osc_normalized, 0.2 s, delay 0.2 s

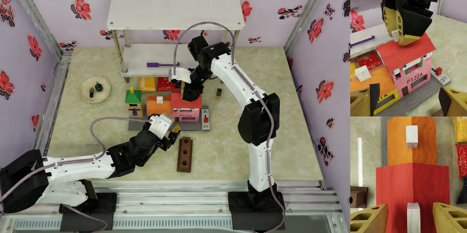R 375 -46 178, -1 46 -89, 100 -1 -1, 42. L 239 13 191, 82 -50 -27, -54 -84 -10, 61. Camera -166 -4 952, 49 -1 -87, -1 -100 0

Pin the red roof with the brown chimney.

[-0.009, -0.038, 0.140, 0.014, -0.006, -0.007, 0.08, 0.000, 0.000, 0.000, 0.000, 0.000, 0.000, -0.29]
